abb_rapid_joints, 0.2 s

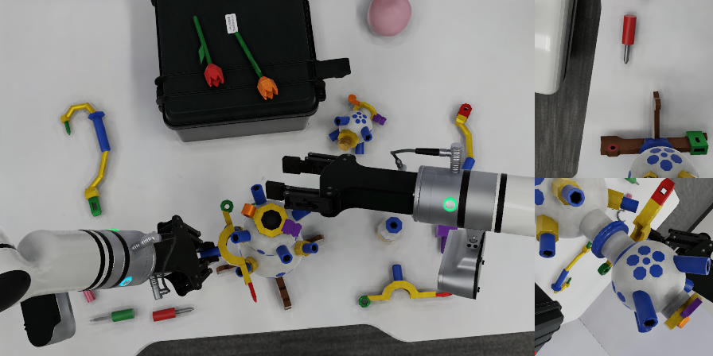R joints 39 76 -161 -77 19 -38 -101, 350 -5 285, 24 93 -28, -67 37 64, 50. L joints -33 -80 134 101 -69 -51 -154, 292 97 164, 14 -47 -87, 96 27 1, 13. Camera 160 27 977, 27 -1 -96, -5 -100 0
T_ROB_R: MoveAbsJ [38.8,75.5,-161.3,-77.3,19.2,-37.9,-100.6], vmax, fine, tool0;
T_ROB_R: g_MoveTo 50.5;
T_ROB_L: MoveAbsJ [-32.6,-79.6,134.1,101.2,-68.9,-51.1,-154.1], vmax, fine, tool0;
T_ROB_L: g_MoveTo 12.7;

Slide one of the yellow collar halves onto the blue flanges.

T_ROB_R: MoveAbsJ [38.6,75.7,-161.3,-77.3,19.1,-37.8,-100.7], vmax, fine, tool0;
T_ROB_R: g_MoveTo 50.9;
T_ROB_L: MoveAbsJ [-35.2,-82.3,134.6,99.1,-68.9,-51.4,-155.0], vmax, fine, tool0;
T_ROB_L: g_MoveTo 0.0;
